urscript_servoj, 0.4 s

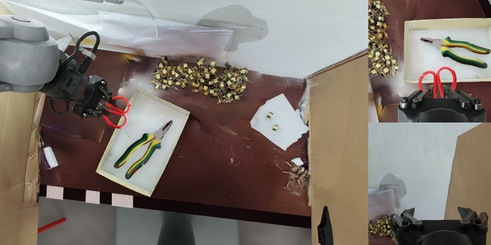R joints 24 -73 -141 135 14 39 14, 200 -304 280, 98 -8 -18, -8 -100 -1, 89. L joints -47 -65 125 -94 -44 0 31, 410 151 99, -11 -24 -97, -89 46 -1, 18. Camera 300 -12 717, 12 -2 -99, -1 -100 2
servoj([0.4178, -1.2712, -2.4696, 2.3637, 0.2426, 0.6841, 0.2437]) # right
rq_move(0) # right
servoj([-0.8197, -1.1385, 2.1768, -1.6327, -0.7732, -0.0040, 0.5420]) # left
rq_move(202) # left

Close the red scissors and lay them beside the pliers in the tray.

servoj([-0.7717, -1.0654, 2.0681, -1.7151, -1.0386, 0.3116, 0.3849]) # left
rq_move(255) # left
